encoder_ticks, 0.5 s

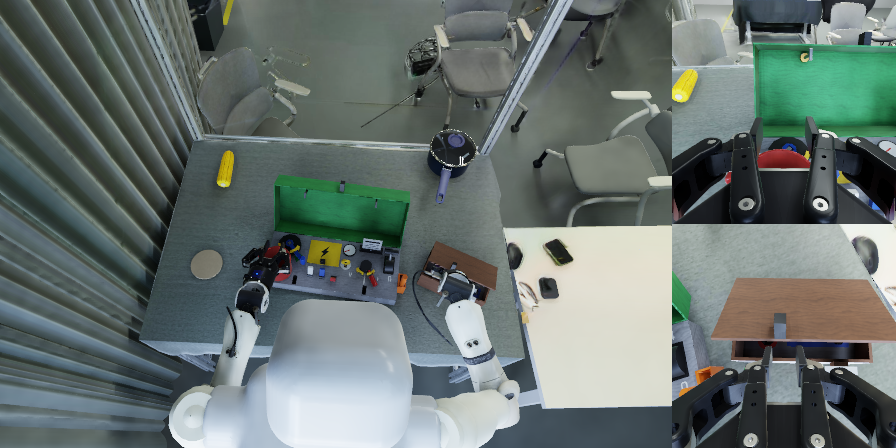R joints -12 -31 14 -110 71 44 88, 407 -341 174, 49 -21 -85, -39 -92 0, 26. L joints -1 5 -11 -110 -78 7 -42, 467 176 201, 92 -14 -36, -14 -99 4, 43. Camera -22 -19 1273, 47 2 -88, 5 -100 1
1909,1691,2211,793,2852,2548,3045,26,2040,2106,1925,792,1166,2133,1571,43

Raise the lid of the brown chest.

1878,1708,2204,882,2813,2503,2987,26,1928,2103,1851,760,1126,2208,1205,42
